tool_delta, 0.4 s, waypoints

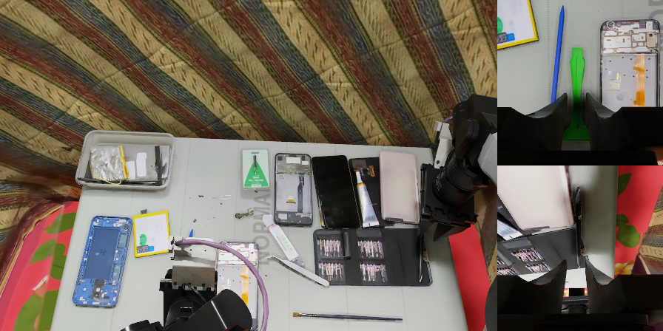R 320 735 260, 0 100 -1, 98 0 -21, 24. L -78 765 156, 1 68 74, 100 3 -4, 24. Camera 784, 1 89 46, 100 -1 0

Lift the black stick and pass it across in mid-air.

R501505528500499500499 L535507472500498499501
